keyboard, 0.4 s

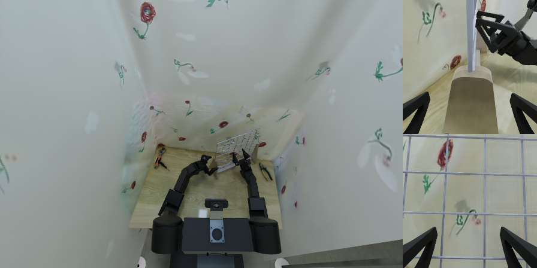R 292 1016 686, -35 -50 79, 92 -2 39, 78. L 106 1058 615, 86 25 44, 46 -1 -89, 99. Camera 1217, 1 76 65, 100 -1 0

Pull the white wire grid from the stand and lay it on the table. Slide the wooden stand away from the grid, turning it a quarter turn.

R> a2 r3 w4 x3 L> d5 f2 w2 x3
